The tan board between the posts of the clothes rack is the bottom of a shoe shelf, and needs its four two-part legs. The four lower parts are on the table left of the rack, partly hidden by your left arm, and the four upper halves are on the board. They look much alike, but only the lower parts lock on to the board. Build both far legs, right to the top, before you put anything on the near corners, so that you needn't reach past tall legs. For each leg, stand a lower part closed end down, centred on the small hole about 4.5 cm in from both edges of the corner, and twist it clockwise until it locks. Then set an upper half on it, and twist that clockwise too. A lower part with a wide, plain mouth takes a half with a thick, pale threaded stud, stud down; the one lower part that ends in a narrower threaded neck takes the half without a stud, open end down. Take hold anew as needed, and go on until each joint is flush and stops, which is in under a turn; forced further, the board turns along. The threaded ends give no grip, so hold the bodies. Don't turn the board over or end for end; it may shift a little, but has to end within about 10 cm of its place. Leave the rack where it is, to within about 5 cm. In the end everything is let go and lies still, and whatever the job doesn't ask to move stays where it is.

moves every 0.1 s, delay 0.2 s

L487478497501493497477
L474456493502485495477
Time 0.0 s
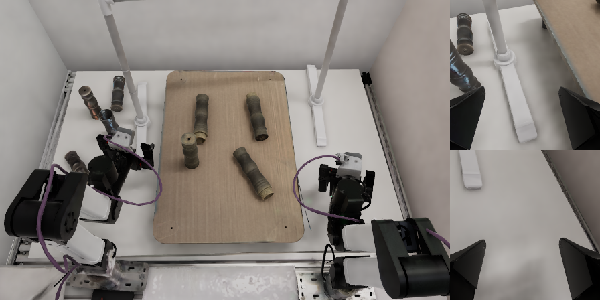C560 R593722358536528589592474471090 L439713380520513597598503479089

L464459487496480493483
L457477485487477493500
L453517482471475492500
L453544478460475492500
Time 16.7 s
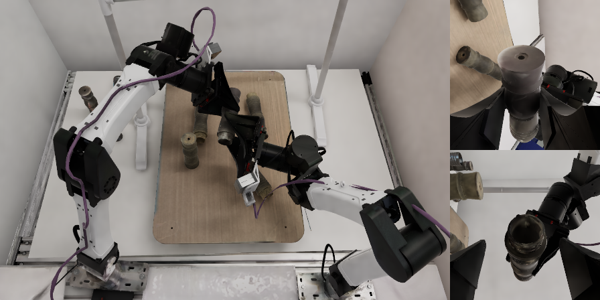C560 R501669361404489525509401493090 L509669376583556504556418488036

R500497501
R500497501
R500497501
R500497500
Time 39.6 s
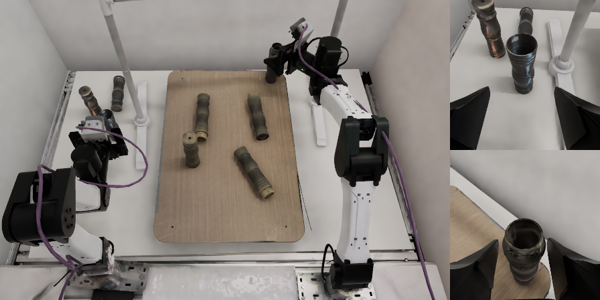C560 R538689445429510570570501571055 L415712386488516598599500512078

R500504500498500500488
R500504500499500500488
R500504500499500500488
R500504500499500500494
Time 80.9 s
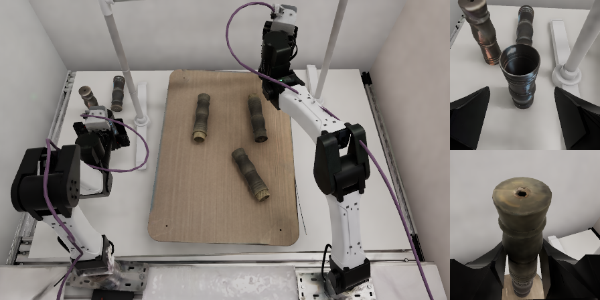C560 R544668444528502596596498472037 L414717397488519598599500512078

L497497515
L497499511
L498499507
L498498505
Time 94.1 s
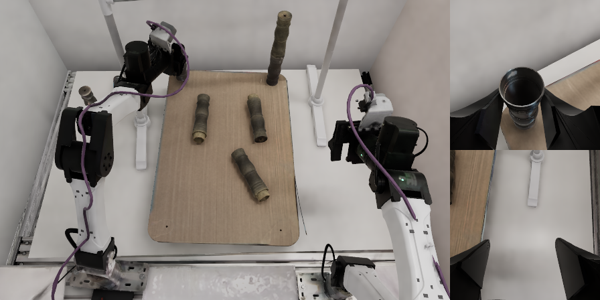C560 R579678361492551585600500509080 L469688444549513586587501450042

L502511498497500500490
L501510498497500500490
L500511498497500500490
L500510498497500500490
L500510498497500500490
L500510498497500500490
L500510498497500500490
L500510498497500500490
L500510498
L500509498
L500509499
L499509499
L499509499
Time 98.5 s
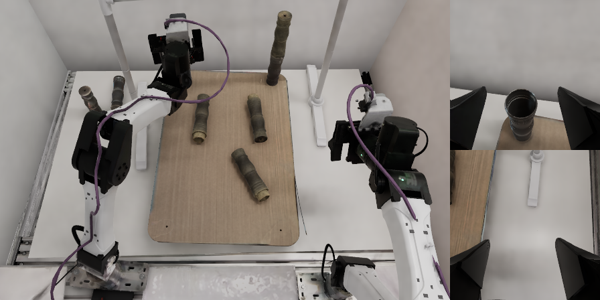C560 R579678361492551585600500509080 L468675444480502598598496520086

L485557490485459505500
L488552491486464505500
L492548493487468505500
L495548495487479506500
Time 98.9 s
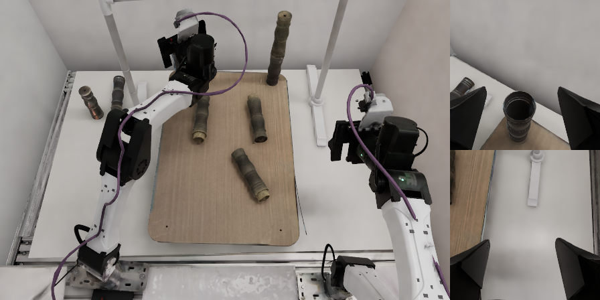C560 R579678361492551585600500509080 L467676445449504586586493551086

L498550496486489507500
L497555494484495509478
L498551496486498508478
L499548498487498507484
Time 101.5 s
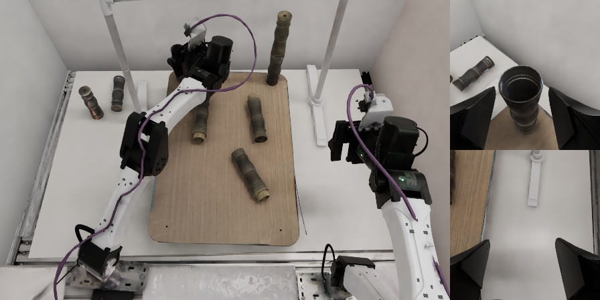C560 R579678361492551585600500509080 L466689444429510570571503571062

L500497500500501500488
L500498499499501500488
L499498499499501501488
L499499499499501501488
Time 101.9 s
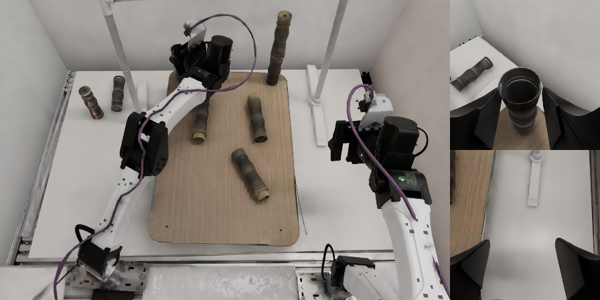C560 R579678361492551585600500509080 L466688444429509570571501571046

L499499499499501501488
L499499499499500500494
L499499499499500501494
L505501504500511500494
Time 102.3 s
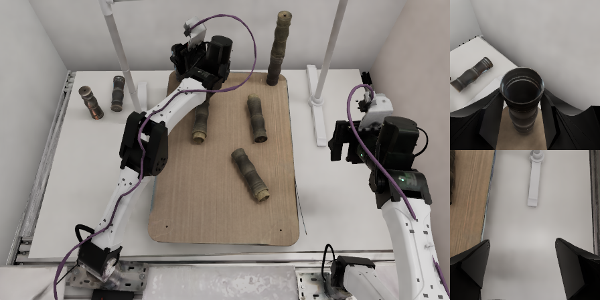C560 R579678361492551585600500509080 L466688444429509570571501571042

L511503509502522499504
L513506509501530499500
L514508512501534500500
L516509512501537500500
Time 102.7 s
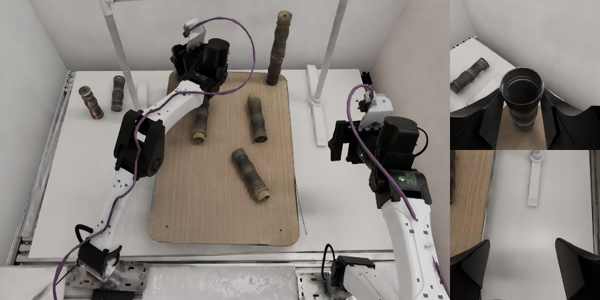C560 R579678361492551585600500509080 L467688444437510577577501564042

L518509511501539500500
L520510509500541500500
L521511507500542501500
L522511505500543501500
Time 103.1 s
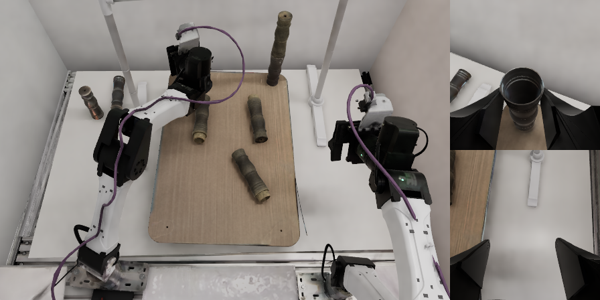C560 R579678361492551585600500509080 L467688444461510592592500539042

L523511503500544501500
L524512502499545501500
L524513499499545501500
L524513497499546501500
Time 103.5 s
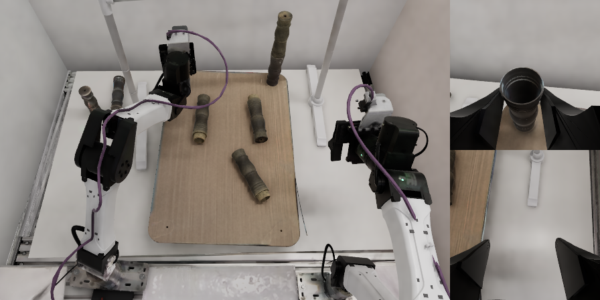C560 R579678361492551585600500509080 L468688444492510599600500508042

L525513494499546501500
L518511496499542501500
L510510498499537501500
L509509498499528501500
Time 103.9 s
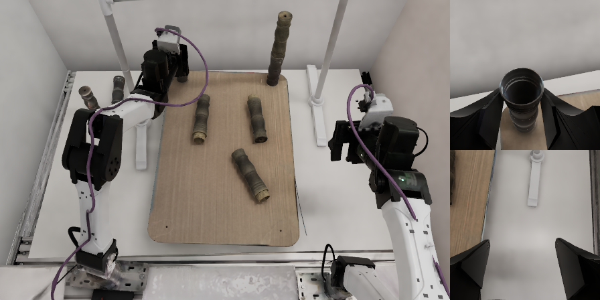C560 R579678361492551585600500509080 L468688445524510597597499476042

L509509499499519501500
L509509500499513501500
L509509501500511500500
L509509501500510500500
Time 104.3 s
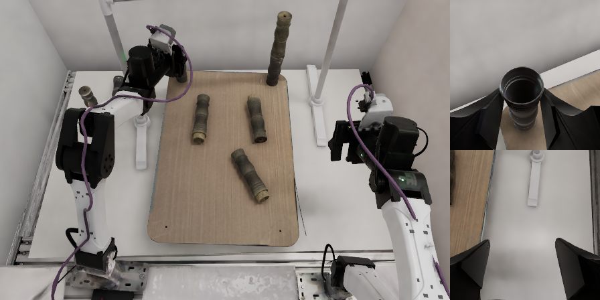C560 R579678361492551585600500509080 L468688444542511590591499458042

L509509501500510500500
L509509501500509500500
L509509501500508500500
L509509500500506500500
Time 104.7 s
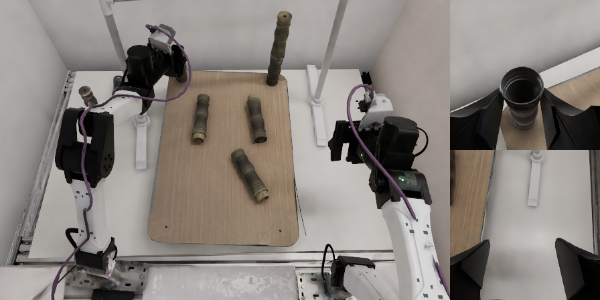C560 R579678361492551585600500509080 L469688444544511589590499456042

L508509498500505500500
L507508497499504500500
L505508497
L504508497
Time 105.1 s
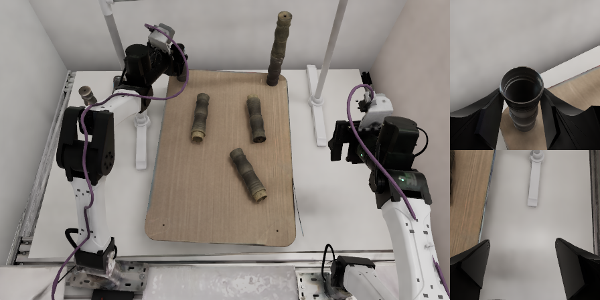C560 R579678361492551585600500509080 L469688445548509587588499452042

L503508497
L503508497
L502508498
L502508498
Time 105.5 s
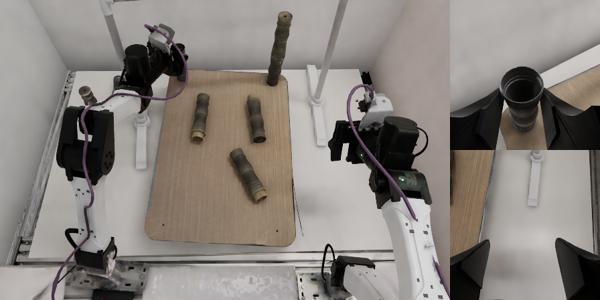C560 R579678361492551585600500509080 L469688445549509587587500451042

L502508498
L502508498
L502507498
L501507498
L501507498
L501507498
L501507498
L501507498
L501507498
L501507498
L501507498
L501507498
L501506498
L501506498
L501506499497500501540
L501506499497500501540
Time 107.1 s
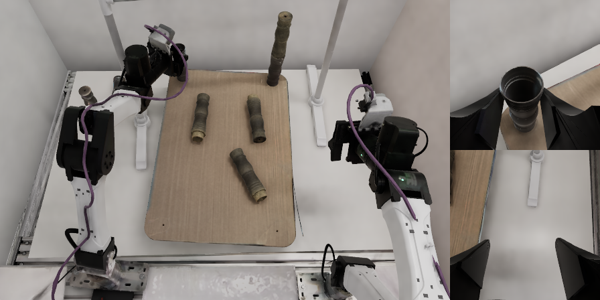C560 R579678361492551585600500509080 L469688445550508586587500450042

L500502500499499500536
L489477510508495499507
L485465513511493498500
L485464514512494497500
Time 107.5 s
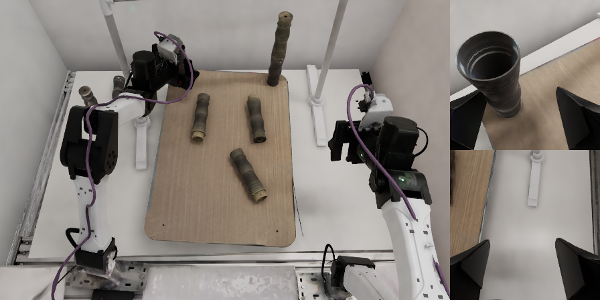C560 R579678361492551585600500509080 L474699441554520582584496446082

L488464513512494497500
L490465511511495498500
L481470513506479500500
L473475514501463503500
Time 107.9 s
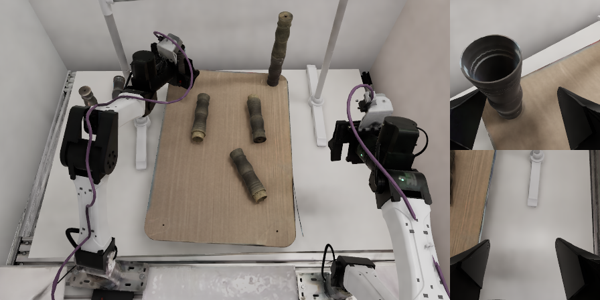C560 R579678361492551585600500509080 L473698442553518583585497447085

L477476510498456503500
L487476503495455503500
L495481496496457502500
L492488492497457501500
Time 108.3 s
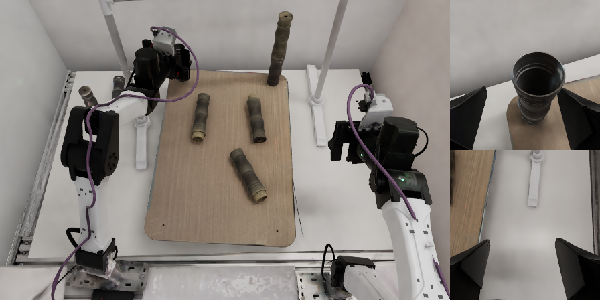C560 R579678361492551585600500509080 L466694447525517595597500474085

L490496492497459501500
L491505493496461501500
L497514496495474501500
L503527497493488502500
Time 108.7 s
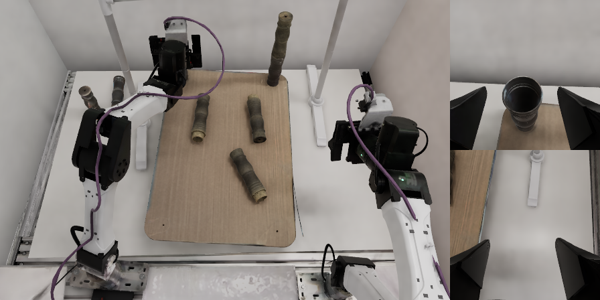C560 R579678361492551585600500509080 L468683447490514598599499511085

L503535495491496503479
L502531497492499503479
L503528497492499503484
L503528497492500503500
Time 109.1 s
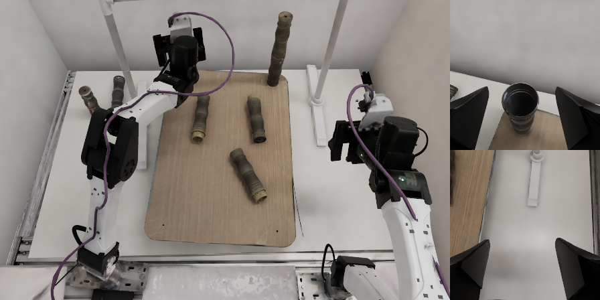C560 R579678361492551585600500509080 L468682447476514596597497525073

L504528497492500503500
L504527498493500503500
L504524498494500503500
L503517498495500502500
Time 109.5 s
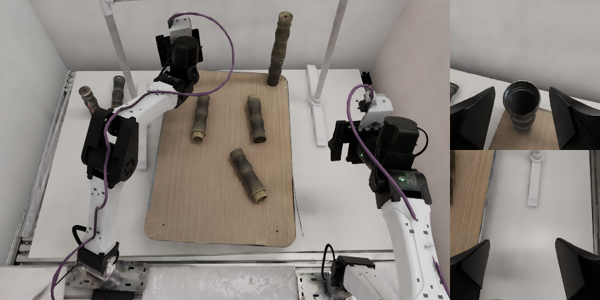C560 R579678361492551585600500509080 L467683446475515596597498526065

L503507498
L504498498
L503495500
L502494500
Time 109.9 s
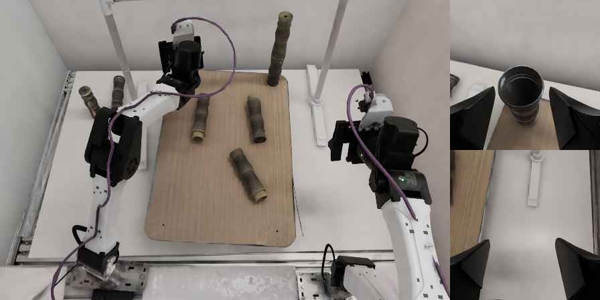C560 R579678361492551585600500509080 L467690446474521594596502526065

L500494501
L499494501
L499494501
L499494501
L499495501
L499496501
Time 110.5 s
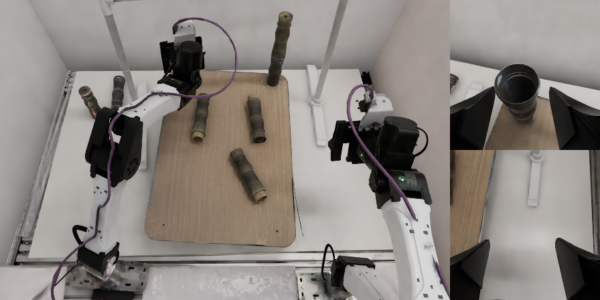C560 R579678361492551585600500509080 L468690446474521594597502526065

L499496501
L499496501
L499497501
L499498500
L499498500
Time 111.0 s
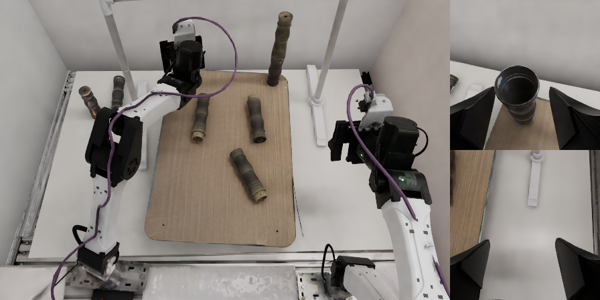C560 R579678361492551585600500509080 L468689446474520594597502526065

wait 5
L500499500501500500494
L500499500501500500494
L500500499500500500488
L500501499500500501488
L499502499499500501488
